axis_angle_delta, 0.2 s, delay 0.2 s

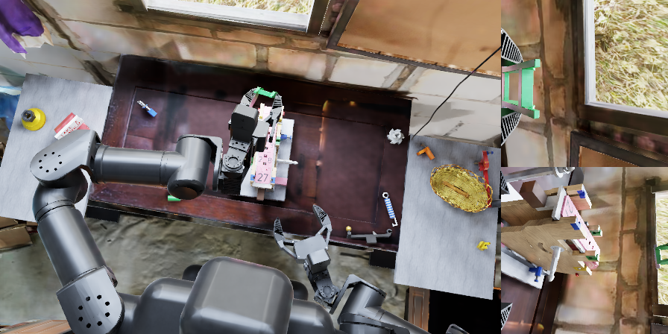R 294 -98 163, 86 45 -23, 47 -89 -1, 94. L 519 16 344, 90 -18 -41, -17 -98 7, 42. Camera 148 -8 1376, 19 3 -98, 16 -99 0

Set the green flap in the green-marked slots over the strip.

right position: 0.0 0.0 0.0; rotation: -0.69 -0.71 -0.15 0.1; gripper: 9.4
left position: -6.2 -1.9 -5.4; rotation: 0.19 0.88 0.44 21.3; gripper: 0.0
